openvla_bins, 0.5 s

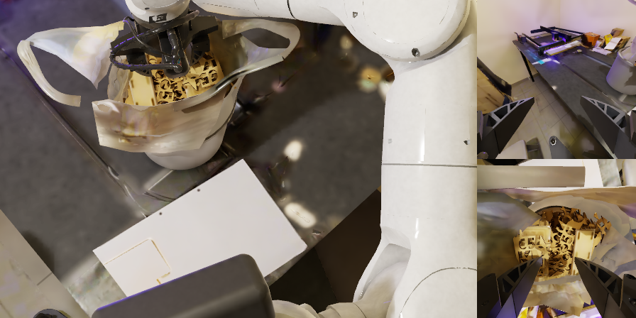R -106 -147 977, -2 36 93, -95 28 -13, 56. L -446 102 906, -11 -56 82, 99 -9 8, 90. Camera 1106, 2 -36 -93

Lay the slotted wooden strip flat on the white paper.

108 134 131 128 129 131 137 128 128 128 128 128 128 255
